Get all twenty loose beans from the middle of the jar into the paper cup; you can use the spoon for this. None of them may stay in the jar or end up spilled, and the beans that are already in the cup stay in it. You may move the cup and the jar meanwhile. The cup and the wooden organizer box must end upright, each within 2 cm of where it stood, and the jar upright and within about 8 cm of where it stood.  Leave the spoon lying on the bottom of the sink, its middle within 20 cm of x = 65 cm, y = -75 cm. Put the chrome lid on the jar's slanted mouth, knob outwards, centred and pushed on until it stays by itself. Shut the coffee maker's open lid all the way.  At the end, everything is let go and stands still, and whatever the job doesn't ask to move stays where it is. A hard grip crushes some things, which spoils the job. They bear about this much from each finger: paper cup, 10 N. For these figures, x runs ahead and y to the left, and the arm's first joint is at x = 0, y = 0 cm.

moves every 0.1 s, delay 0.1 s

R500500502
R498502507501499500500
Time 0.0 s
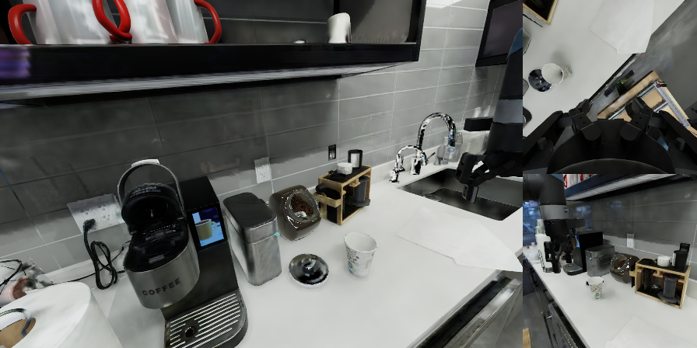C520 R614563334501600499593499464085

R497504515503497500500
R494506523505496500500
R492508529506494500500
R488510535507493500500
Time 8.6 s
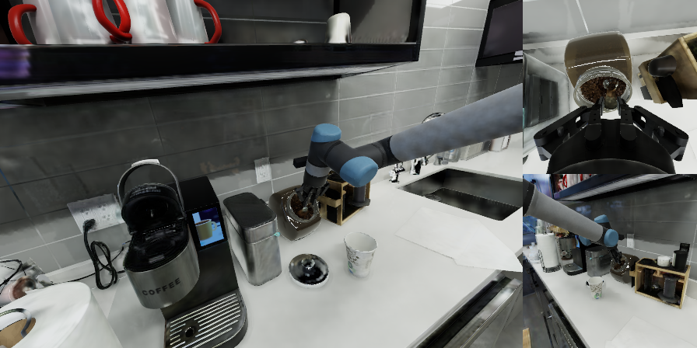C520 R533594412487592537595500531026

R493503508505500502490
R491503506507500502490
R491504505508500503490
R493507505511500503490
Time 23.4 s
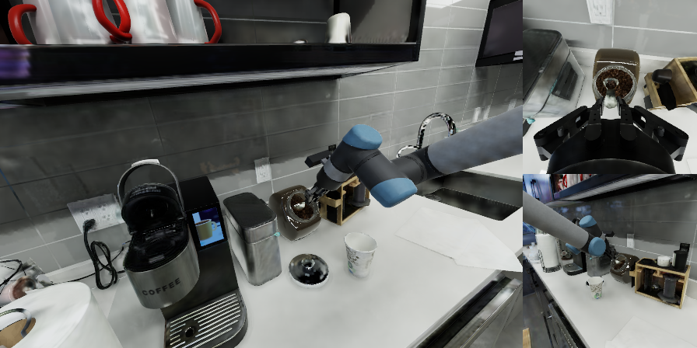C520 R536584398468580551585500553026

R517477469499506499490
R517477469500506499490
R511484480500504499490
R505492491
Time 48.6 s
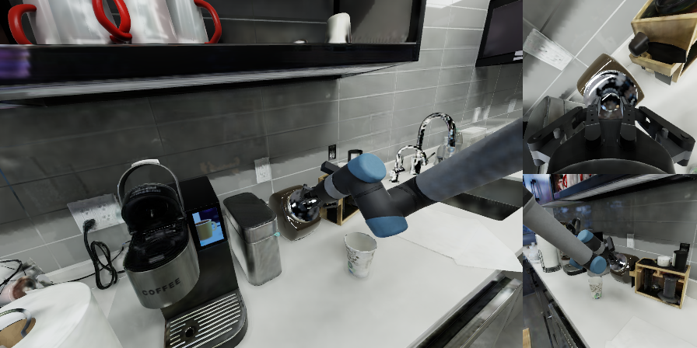C520 R532592407463565567584554494039

R498501502
R498501503
R498501502
R499501502
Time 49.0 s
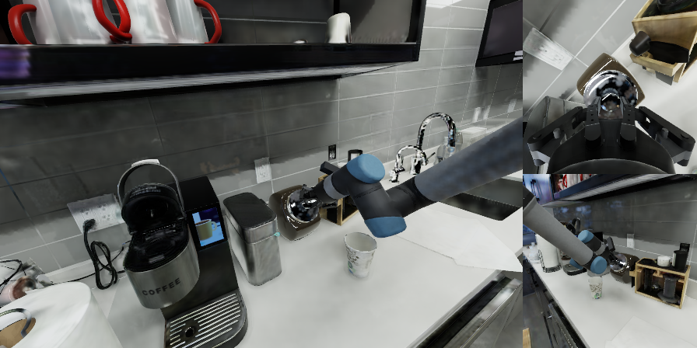C520 R532592408463564567584554495039

hold
hold
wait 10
R500500501500501500523
R500500501500501500523
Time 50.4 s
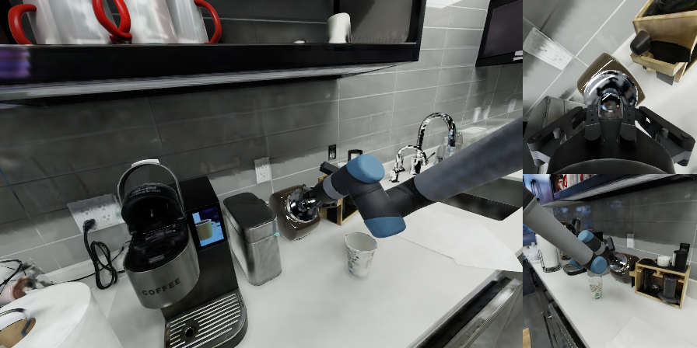C520 R532592408463564567584554495039

R501500501500501500523
R501500501500500500517
hold
hold
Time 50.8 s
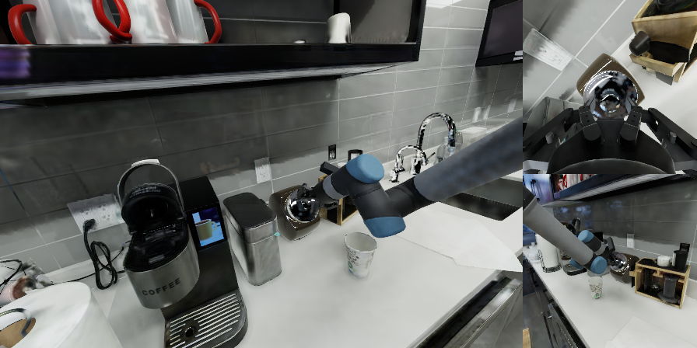C520 R532592408463564567584554494062

R503493493
R506487487
R509482482
R510482481
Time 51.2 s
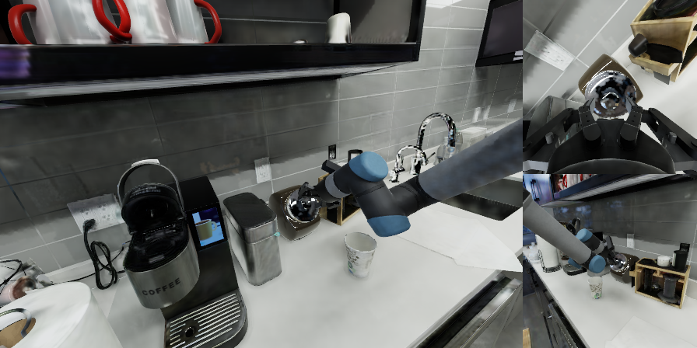C520 R534588404463564567584554494062

R507488487
R503494494
hold
hold
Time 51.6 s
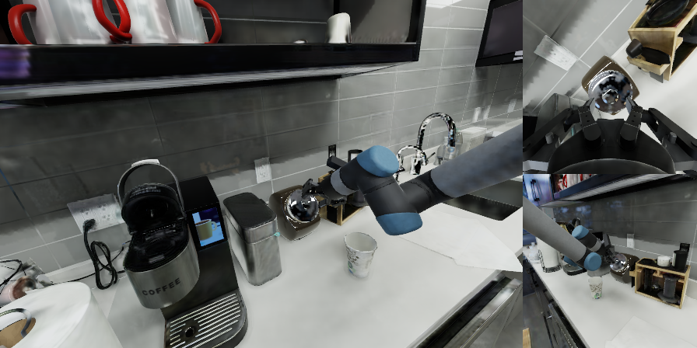C520 R535586402463564567584554494062

R480486494500493504500
R460473489500486508500
R444463486501481511460
R444462486501481511460
R444462486501481510460
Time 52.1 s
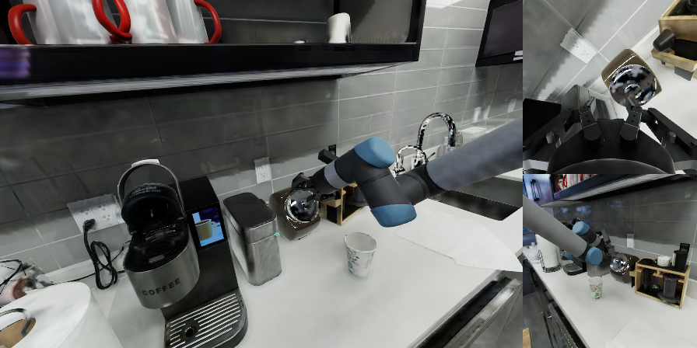C520 R519576398444559558577563510045

R445463486500481510460
R444464486500481510471
R444464486500481511481
R444464485501481511500
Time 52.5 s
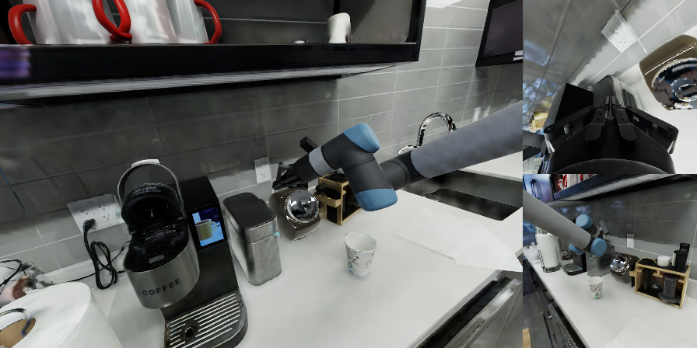C520 R499562393425550543563573527001

R445465485501481511500
R445465485501481510500
R445466485500481510500
R444465485500481510499
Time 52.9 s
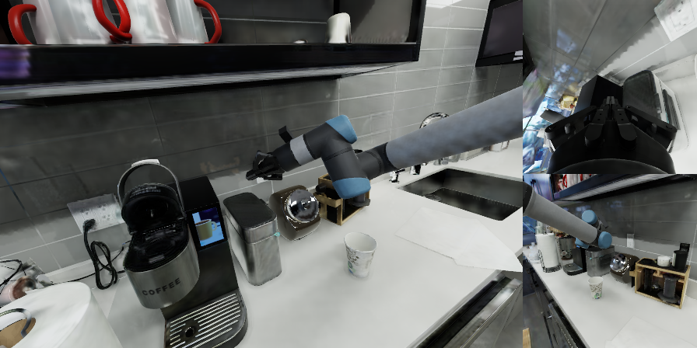C520 R479549387411539523545580540001

R445465485500481510499
R445464485500481510499
R445466485500481510499
R445465484500481511499
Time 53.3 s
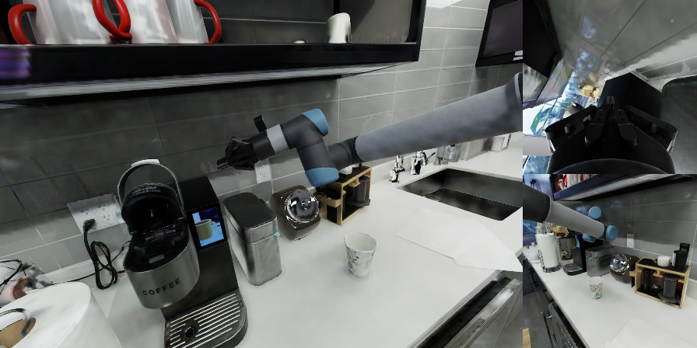C520 R457534381403525498521584549001

R445465484501481511499
R466478489500488507499
R485492495500495502499
R500502499
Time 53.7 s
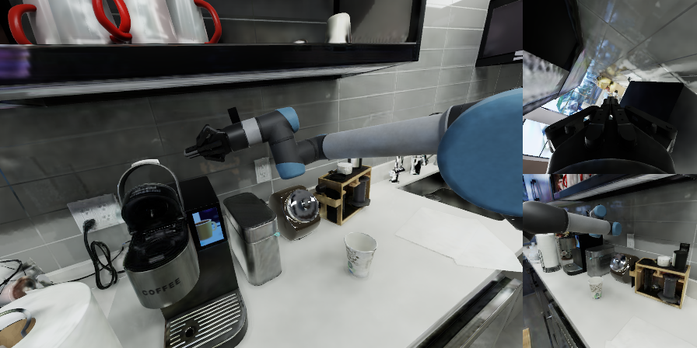C520 R446527378403517485507586551001

hold
R500498498
R500498498
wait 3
R495500497
R489500494
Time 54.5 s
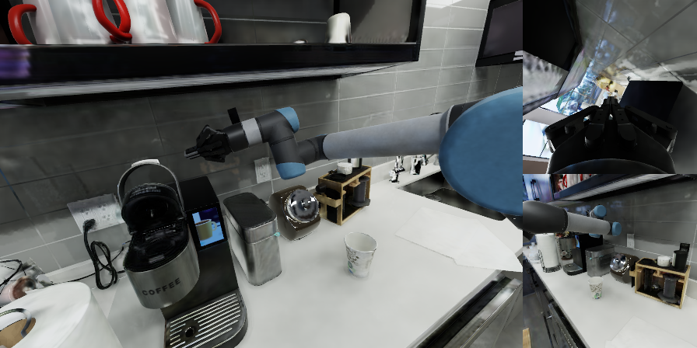C520 R446527378403518485508585551001

R485501493
R485502493
R485503494
R485503494
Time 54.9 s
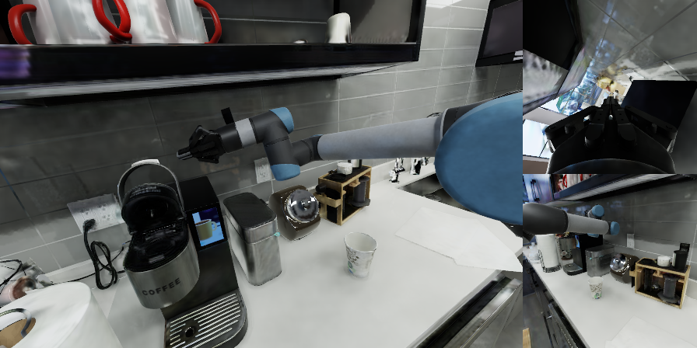C520 R440526374403518485507585552001

R485504494
R485504494
R485504494
R485504494
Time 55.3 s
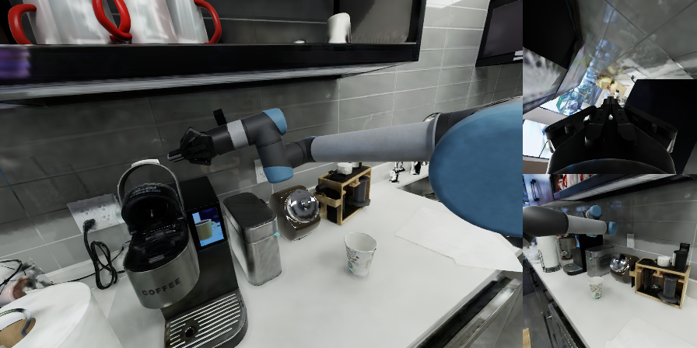C520 R436526372403518485507585552001

R485505494
R484505494
R484505494
R484504494
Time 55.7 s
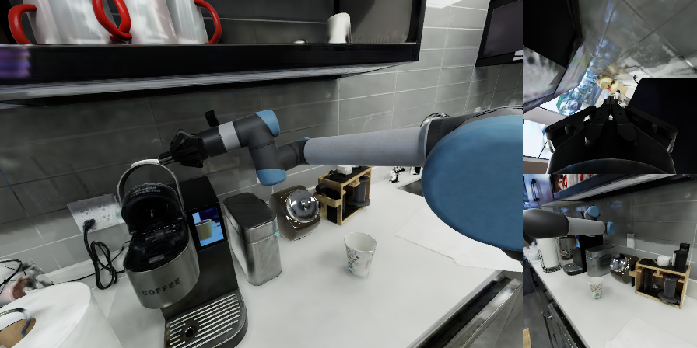C520 R430527369403517485507585552001

R485505494
R485505494
R486505494
R486504494
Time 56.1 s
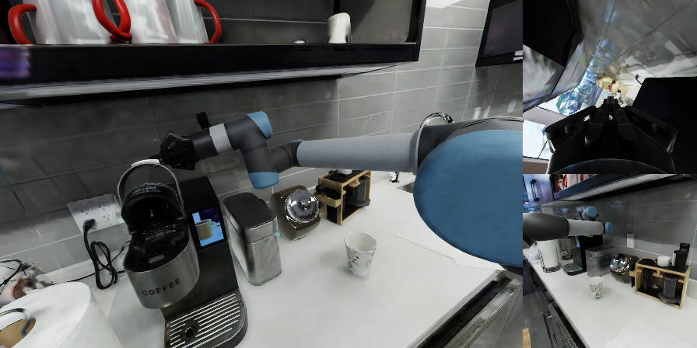C520 R426527366403517485507585552001

R490502492
R494501491
R499499489
R502496488
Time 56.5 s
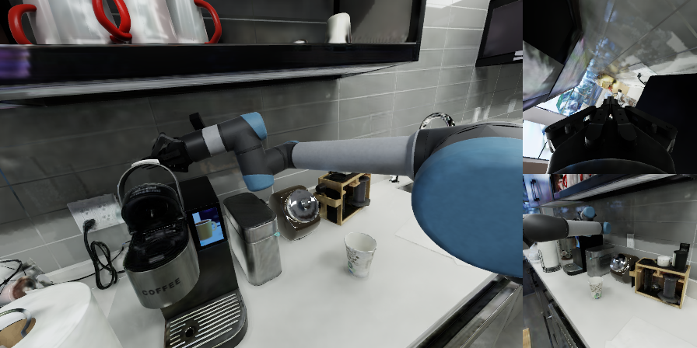C520 R423527362403518485508585551001

R503494487
R504493487
R504493486
R505493485
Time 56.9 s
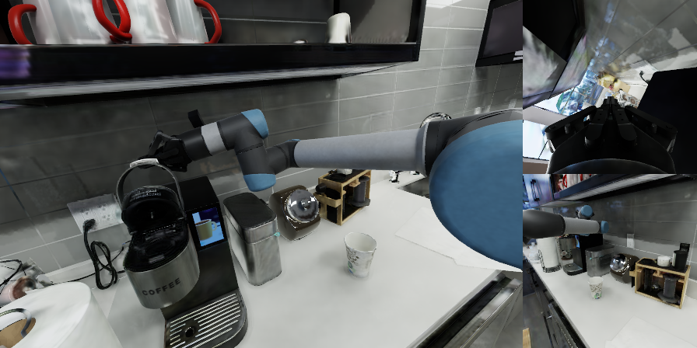C520 R425525358403518485508585551001

R505493485
R505493485
R505494485
R505495485
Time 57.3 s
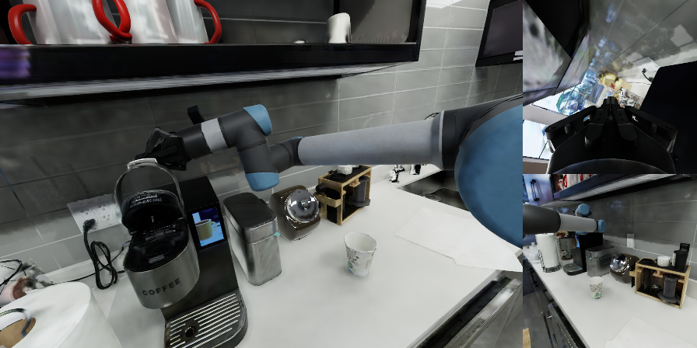C520 R427523353403518485508585551001

R505495485
R505495485
R505495485
R506496485
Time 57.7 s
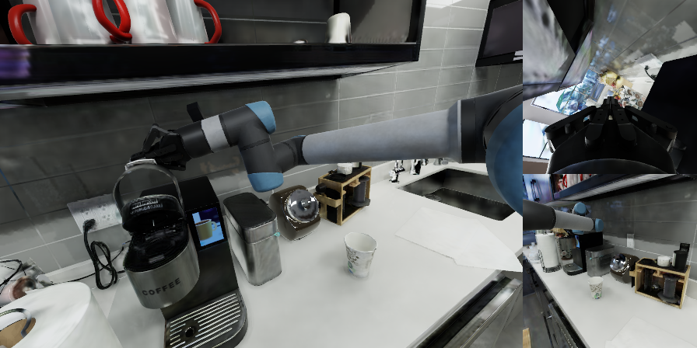C520 R429521348403518485508585551001

R506497485
R506498484
R505498484
R506498484
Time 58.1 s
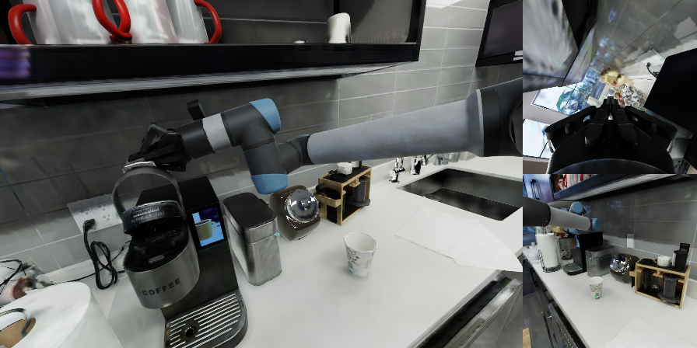C520 R431521343403518485508585551001

R506499485
R506499485
R505500485
R505501485
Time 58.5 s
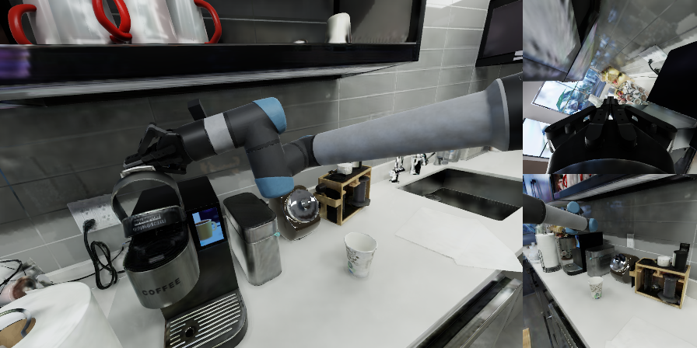C520 R434521337403518485508585551001

R506502485
R506502485
R504501490
R503502491
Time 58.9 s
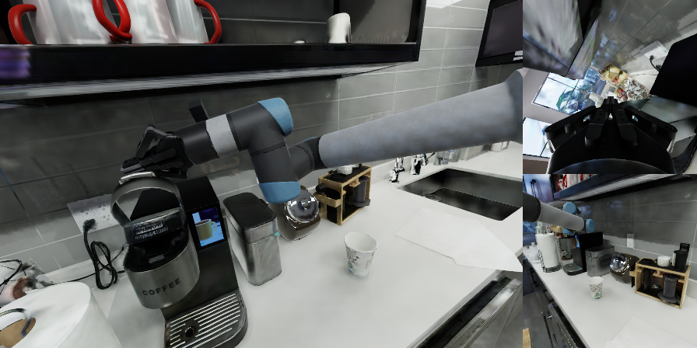C520 R436521332403518485508585551001

R503502491
R503502491
R503502492
R503503492
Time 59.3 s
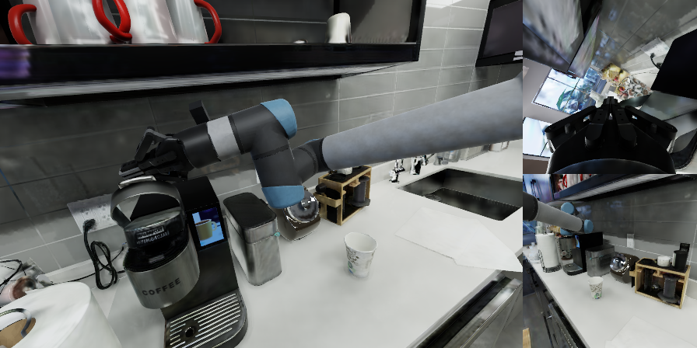C520 R437522330403518485508585551001

R503503492
R502503493
R502502493
R502503493
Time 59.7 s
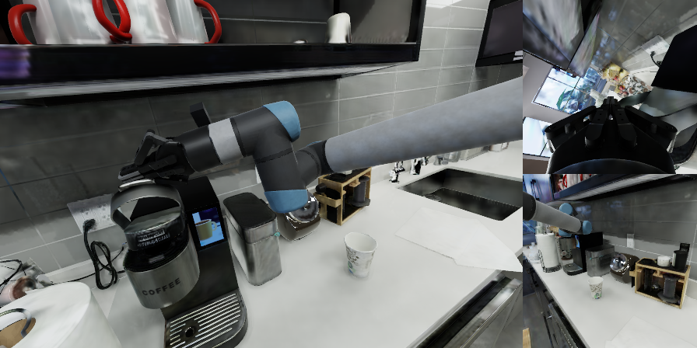C520 R438523327403518485508585551001

R502502494
R502502495
R502502495
R502502496
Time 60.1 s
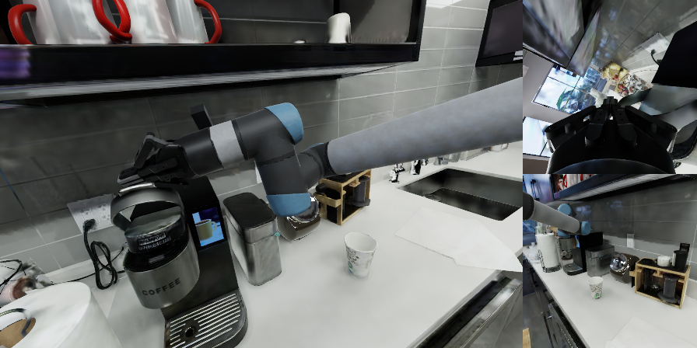C520 R439524325403518485508585551001

R501502496
R501501496
R501501496
R501501498
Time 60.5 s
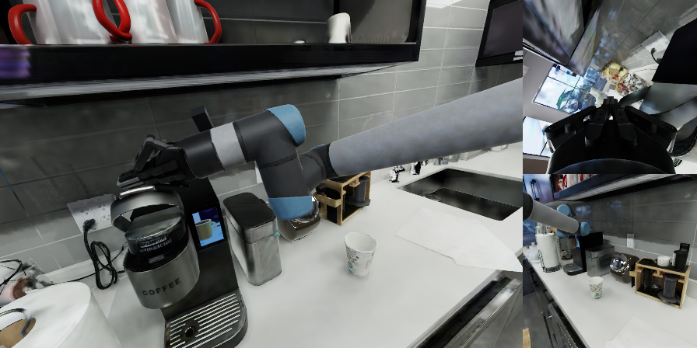C520 R439525324403518485508585551001

R501501498
R501501498
R501501497
R501501497
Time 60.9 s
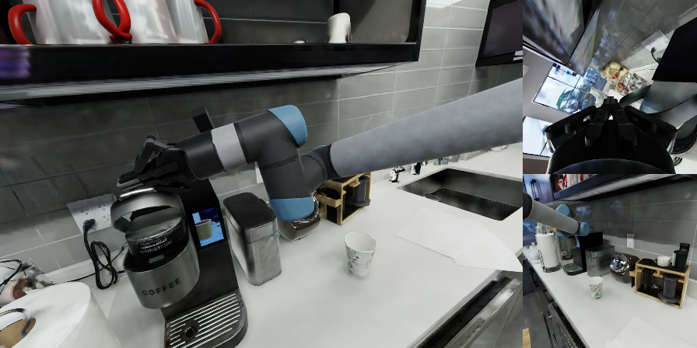C520 R440525323403518485508585551001

R501501497
R501501498
R500501498
R500501497
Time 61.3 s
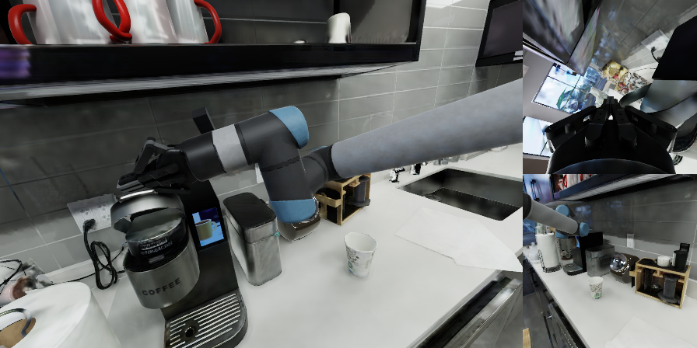C520 R440526323403518485508585551001

R501501497
R501501498
hold
hold
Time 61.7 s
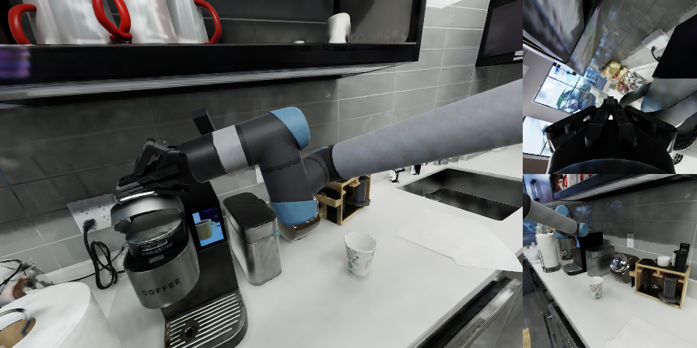C520 R440526322403518485508585551001

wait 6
R500501499
R501502498
R501502497
R501502497
R500500500
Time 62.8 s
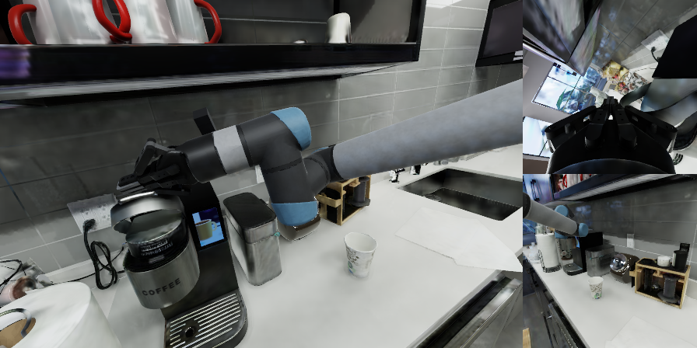C520 R440525322403517486508585552001

R500500500500500500499
R496497506
R495496508
R496497507
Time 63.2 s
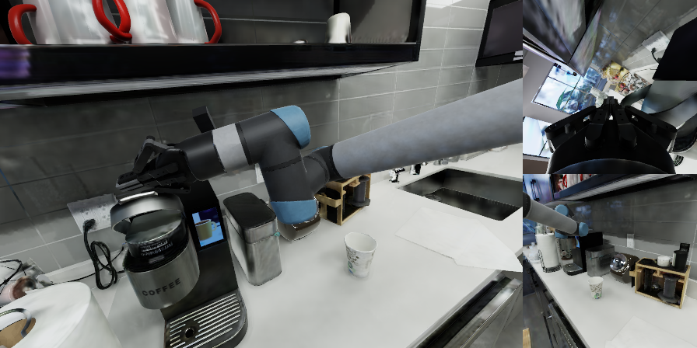C520 R439524323403517486507585552001

R498499504
R500502502
R500502502
R500502502
R500502502
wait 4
R504493504500500500514
